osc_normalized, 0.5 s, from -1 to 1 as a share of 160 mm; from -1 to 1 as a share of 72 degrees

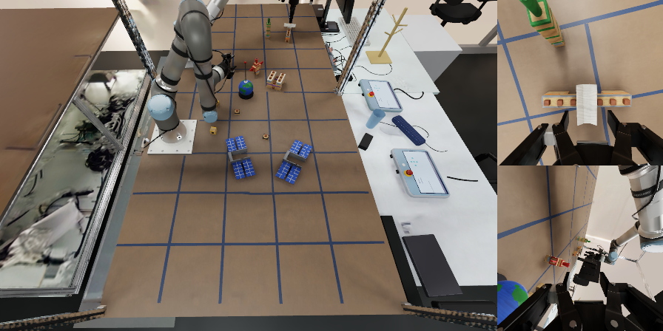R 342 49 191, 43 88 -20, -14 29 95, 55. L 767 674 113, 0 1 -100, 20 98 1, 68. Camera 434 -1131 991, -1 49 -87, 100 -1 -1

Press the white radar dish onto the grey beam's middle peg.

[0.000, 0.000, 0.000, 0.000, 0.000, 0.000, -0.26, -0.002, 0.001, -0.006, 0.000, 0.000, 0.000, -0.55]
